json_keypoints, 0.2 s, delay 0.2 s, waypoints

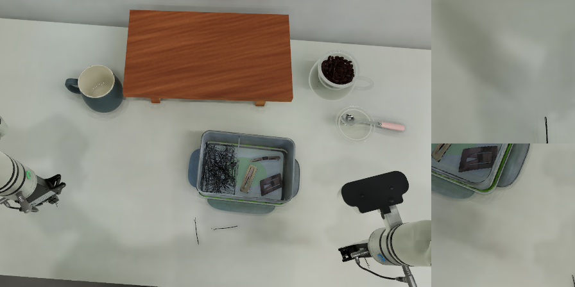R 175 -273 91, 0 1 -100, 27 -96 -1, 18. L 278 303 86, -1 0 -100, 54 -84 0, 1. Camera 149 2 851, 30 -2 -95, -1 -100 2
{"right": {"points": [174.8, -274.2, 210.9, 170.2, -254.8, 91.1, 180.4, -291.1, 90.7]}, "left": {"points": [279.0, 303.1, 205.9, 284.1, 293.7, 85.9, 272.5, 311.7, 85.9]}}

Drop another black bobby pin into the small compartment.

{"right": {"points": [132.7, -340.5, 210.9, 125.0, -322.8, 90.9, 139.9, -358.0, 90.9]}, "left": {"points": [280.4, 299.4, 209.9, 285.7, 290.3, 89.9, 274.9, 307.1, 89.8]}}
